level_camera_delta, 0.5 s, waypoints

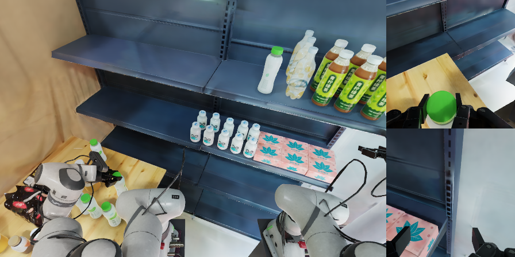R 816 704 601, -1 53 85, 100 0 1, 88. L -359 901 563, 52 73 44, 64 1 -77, 41. Camera 1118, 2 71 71, 100 -2 0

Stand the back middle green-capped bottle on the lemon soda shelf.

L500442498502498497460
